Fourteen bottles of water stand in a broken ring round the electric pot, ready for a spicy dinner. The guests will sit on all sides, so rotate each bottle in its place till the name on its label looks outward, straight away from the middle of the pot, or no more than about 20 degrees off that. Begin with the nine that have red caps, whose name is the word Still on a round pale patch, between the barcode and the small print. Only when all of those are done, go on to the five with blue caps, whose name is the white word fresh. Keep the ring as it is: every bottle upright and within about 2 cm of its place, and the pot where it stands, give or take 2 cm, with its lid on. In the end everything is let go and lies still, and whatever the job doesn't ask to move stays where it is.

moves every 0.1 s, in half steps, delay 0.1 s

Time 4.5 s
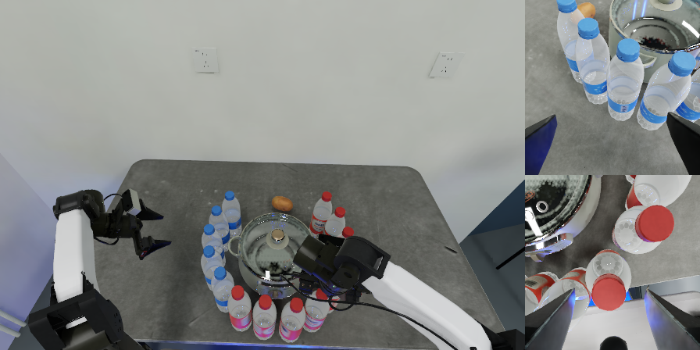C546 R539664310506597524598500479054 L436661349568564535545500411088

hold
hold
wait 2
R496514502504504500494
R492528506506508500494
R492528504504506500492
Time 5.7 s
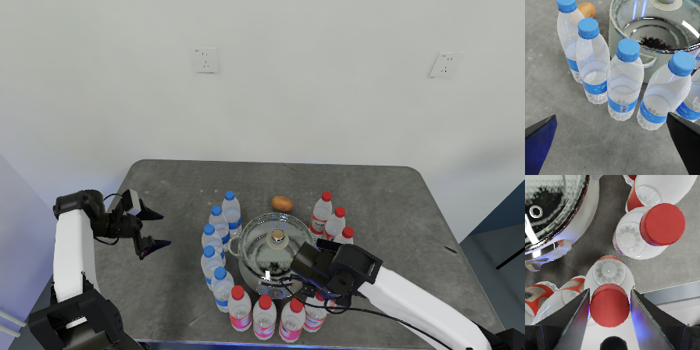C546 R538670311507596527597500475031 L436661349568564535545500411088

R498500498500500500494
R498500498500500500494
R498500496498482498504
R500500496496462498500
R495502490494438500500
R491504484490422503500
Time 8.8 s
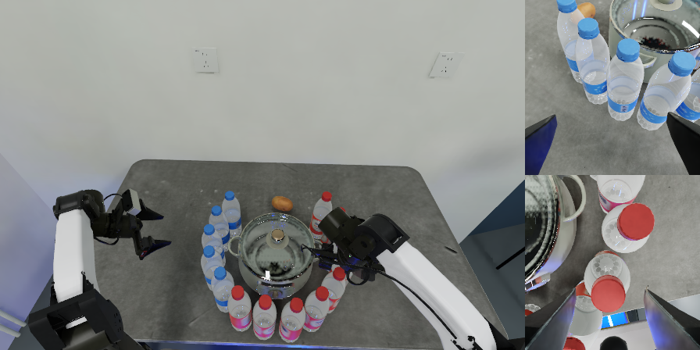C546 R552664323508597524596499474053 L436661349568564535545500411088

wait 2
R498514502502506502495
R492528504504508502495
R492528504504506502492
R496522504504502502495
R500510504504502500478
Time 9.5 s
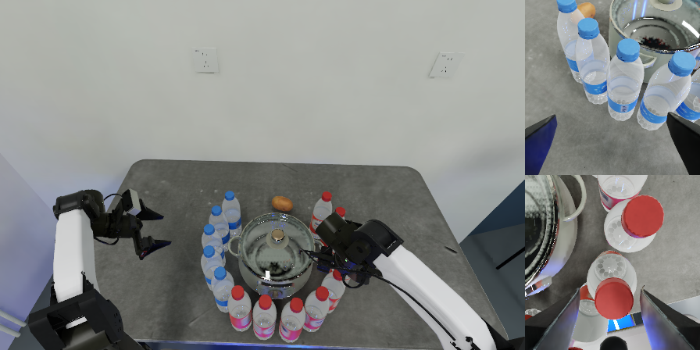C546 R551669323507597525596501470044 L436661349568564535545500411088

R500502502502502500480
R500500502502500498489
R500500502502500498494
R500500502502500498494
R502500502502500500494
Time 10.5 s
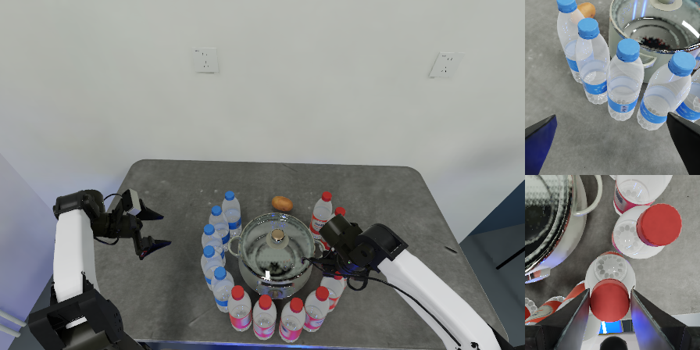C546 R551669323500596526600500500031 L436661349568564535545500411088

R490502495500408502500
R488500495500406502500
R488500495500406502500
R493502490498406500500
R497502486498408500500
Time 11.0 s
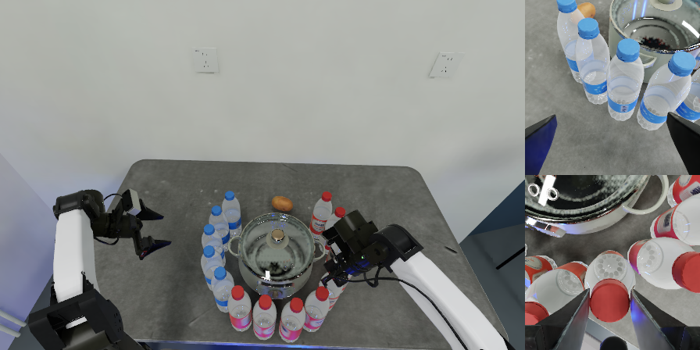C546 R550669323482596520577501563031 L436661349568564535545500411088

R499500484498408500500
R499500486500408500500
R499500488500410502500
R499500488500410502500
R497500490500430502500
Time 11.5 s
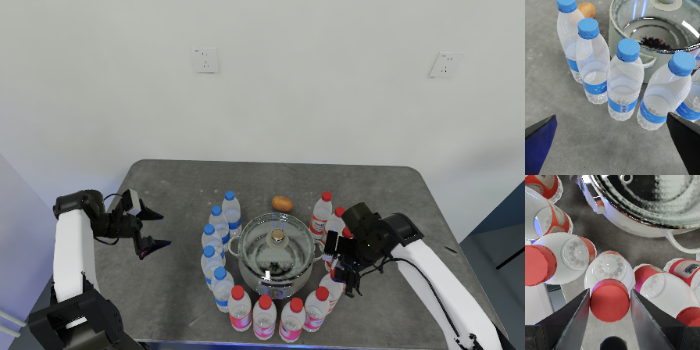C546 R550669321474597504520502598031 L436661349568564535545500411088

R496500492500448504500
R496500494500472504514
R496500496500486504513
R496500496498494504509
R496498494
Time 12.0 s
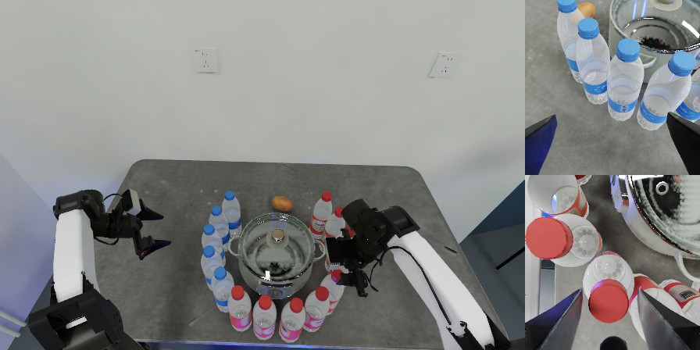C546 R550670321474597499499500600043 L436661349568564535545500411088

R496498494
R496498494
R496482494496502504500 L515504487498510504466
R496464496496506502500 L533506474496518508466
R500464500498510500500 L568506454495534514479
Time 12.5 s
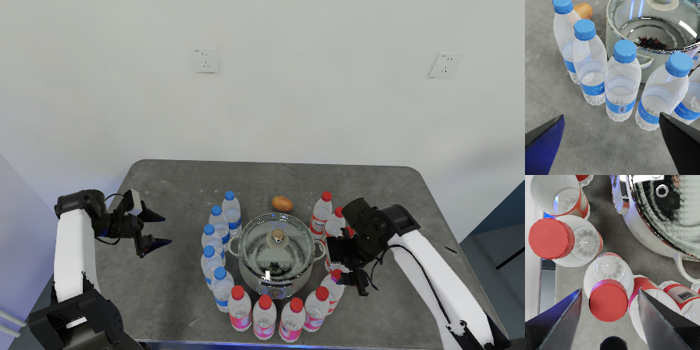C546 R550667322473596499499500600043 L439662348569565530540500408059

R506476502498514500500 L591504441495546520500
R513488509500514498506 L607504434491550521500
R517494519502512498506 L609506432489546521500
R519496523502510498508 L611504438493544520500
R521496525502510498505 L609502444499544520500
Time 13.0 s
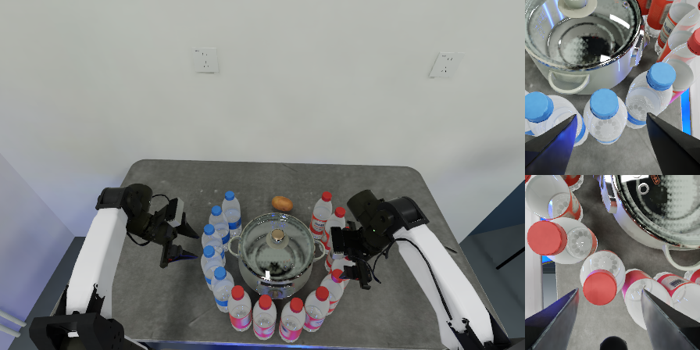C546 R552663324473596502508500600050 L465662333565576499501498400055

R521498523502508498500 L609502450505546518500
R519500523500508498500 L611504450507546518500
R519500523500508500500 L613508450507546518500
R519500523500508500500 L613510448509548518500
R517500523500508500500 L609512444509548520500
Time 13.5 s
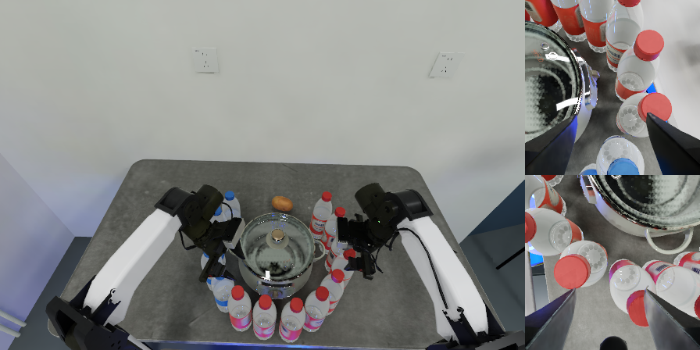C546 R557663330474596504516500599053 L494663319550584477460499409055

R515500523500508500500 L605512440507548522500
R515502521500508502500 L603512442511548519500
R515502521498508502500 L601514444513550515500
R515504521500508500500 L582510458512540505500
R513506519500508498500 L562506469510530497500
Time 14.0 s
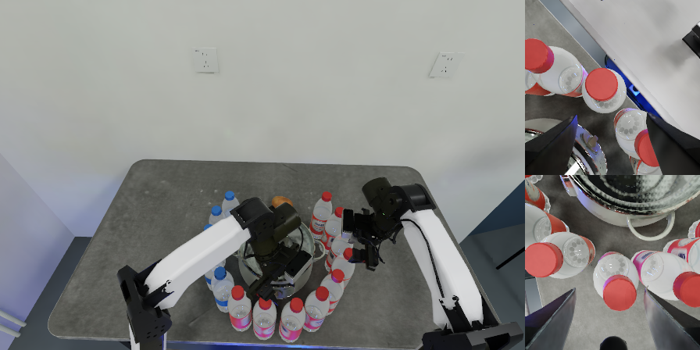C546 R561664335475597505522500597053 L520665305529590468427499432055

R509504514 L529500488506516496500
R504502508 L510500497504506498500
R502500504 L500502504
L500502504
L500502504
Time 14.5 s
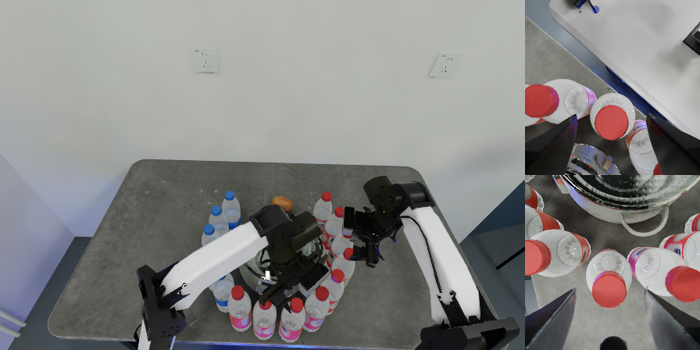C546 R562664337475597506524500597053 L523665303528590468422502437055

L500502504
L500502504
hold
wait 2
R496514502500502500496 L502514498498514498494
R492528504500506502500 L506526494496526498494
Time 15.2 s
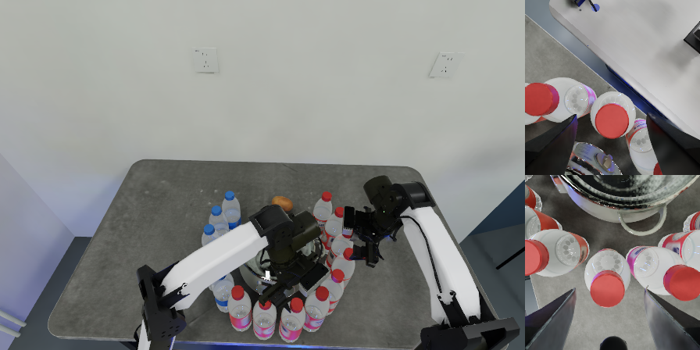C546 R562665337475597507525500597052 L523666303528591468421502439053

R492530504502504502492 L508530492494524498492
R494522504502500502494 L508524494494516498494
R494510502502498502478 L504510496496508498478
R496504500500498502480 L504504498498504498480
R496500498500498502489 L502502496498500498489
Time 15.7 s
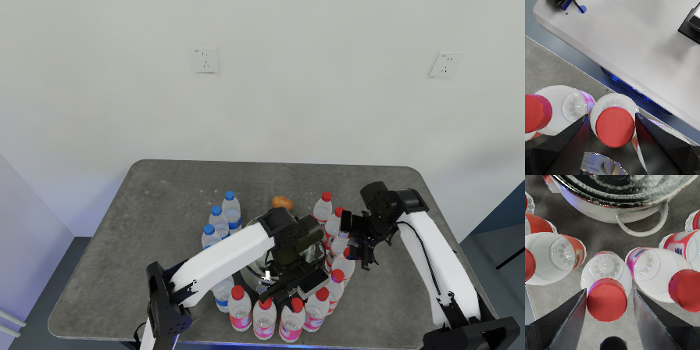C546 R562670338475597507527500596031 L524670303524590464415502448031

R496500498500498502494 L502502496498500500495
R496500498500498502494 L502502498498500500495
R496500498500500502494 L502502498498500500495
R498500498500504500504 L504500498496484502506
R498500496498508500500 L504500500492466506500
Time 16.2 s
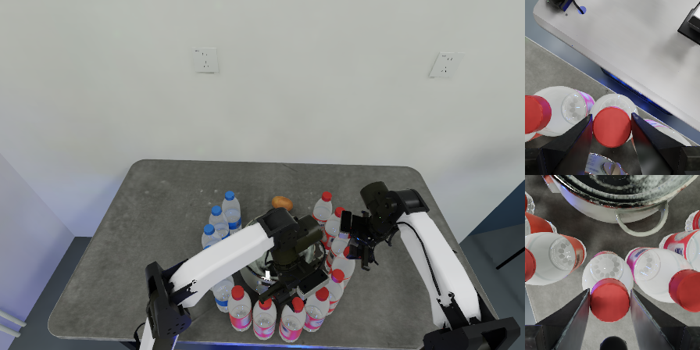C546 R562670338475597508527499596031 L524670303525590463416502446030

R500500496498518498500 L500504504496444508500
R502502498500526498500 L496506508502430508500
R506502498500530496500 L493506514506420508500
R508502500500532494500 L493508520506416508500
R508502500500532494500 L495506520504414506500
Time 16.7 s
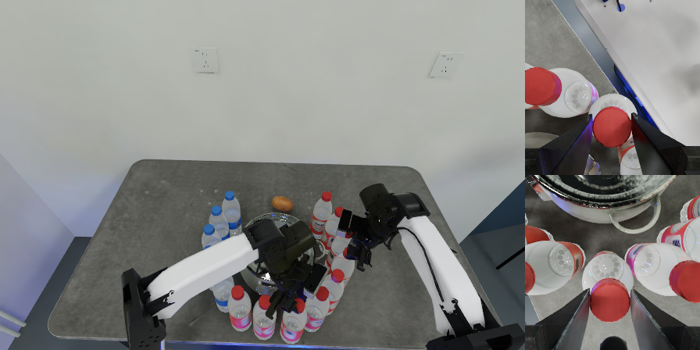C546 R561670337477597512543499590031 L525670303539590479451501413030

R510502499500534496500 L497506520504414506500
R510502501500534496500 L495504518502414504500
R508502502500534496500 L493504518502412504500
R508500502500532496500 L491504517502412502500
R508500502500532496500 L491502515500414502500
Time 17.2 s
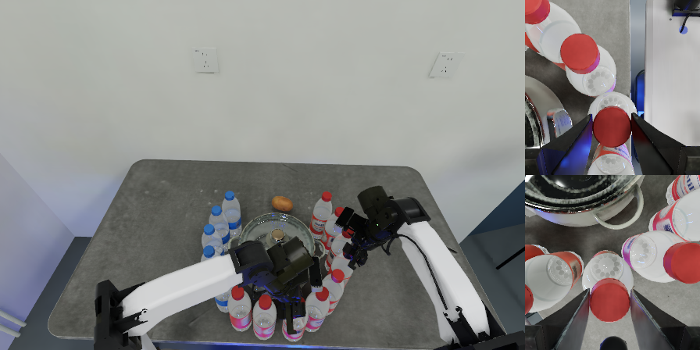C546 R561670337481597517563498578031 L525670305543590506512501401030

R508500502500532496500 L485504513500414502500
R506500500500534498500 L480506509500416504500
R506500502500534498500 L480506507500416504500
R506500502500534498500 L482504507500416504500
R506500502502532498500 L484504507500416502500
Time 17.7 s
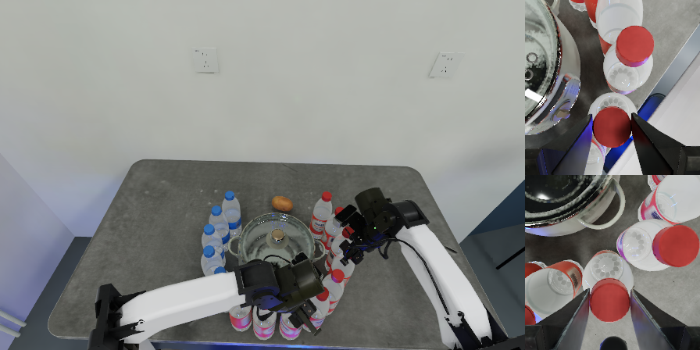C546 R561670338486597521579498561031 L523670306530590530568502426030

R506500502502532498500 L484502505502418500500
R506500502502532498500 L484502507504418500500
R506500504502534498500 L484502507502416500500
R504500504502532498500 L486500505502418500500
R504498504502532500500 L484500505502420500500
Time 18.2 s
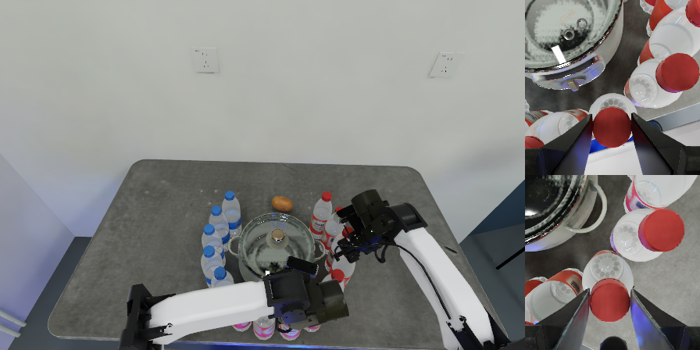C546 R562670338491597524591498542031 L523670307508590543598502479030

R504498504502526500500 L486500501502438500500
R504498506502520498500 L486500501504454500500
R504498504502512498514 L490500501502476500514
R504498504502506498513 L492500500502488500514
R504500504502502498509 L494498502502496502509
